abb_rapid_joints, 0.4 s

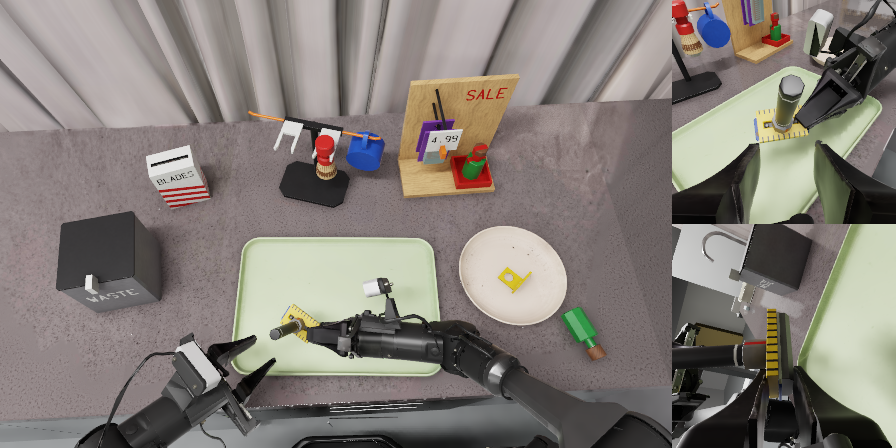R joints 36 82 -34 -64 -50 108, 209 32 102, 19 96 -22, 34 -27 -90, 17. L joints -40 33 -29 -16 24 21, 164 117 149, 61 -69 -40, -76 -64 -5, 38. Camera 17 -8 848, 46 0 -89, -3 -100 -2
T_ROB_R: MoveAbsJ [35.8,82.5,-33.9,-63.6,-50.3,107.6], vmax, fine, tool0;
T_ROB_R: g_MoveTo 16.5;
T_ROB_L: MoveAbsJ [-40.0,32.8,-29.2,-15.9,24.4,20.8], vmax, fine, tool0;
T_ROB_L: g_MoveTo 37.7;

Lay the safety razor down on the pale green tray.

T_ROB_R: MoveAbsJ [37.4,85.8,-34.0,-61.8,-53.2,110.6], vmax, fine, tool0;
T_ROB_R: g_MoveTo 2.6;
T_ROB_L: MoveAbsJ [-41.4,33.1,-29.6,-11.3,21.6,17.0], vmax, fine, tool0;
T_ROB_L: g_MoveTo 38.7;
